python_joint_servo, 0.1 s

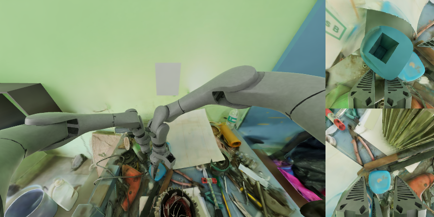R joints 50 -2 -127 -88 -27 44 38, 382 47 71, -1 -1 -100, -71 71 0, 105. L joints -21 44 95 -96 -45 60 -29, 505 123 24, 5 -18 -98, -94 -34 1, 35. Base. Camera 54 25 702, 86 1 -51, 1 -100 -1
right.servo_j([0.868, -0.031, -2.215, -1.528, -0.479, 0.763, 0.657])
right.gripper.move(0.105)
left.servo_j([-0.372, 0.760, 1.651, -1.684, -0.786, 1.044, -0.505])
left.gripper.move(0.035)
base.move(0.000, 0.000, 0.000)

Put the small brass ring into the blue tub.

right.gripper.move(0.106)
left.servo_j([-0.368, 0.756, 1.652, -1.679, -0.786, 1.041, -0.503])
left.gripper.move(0.037)
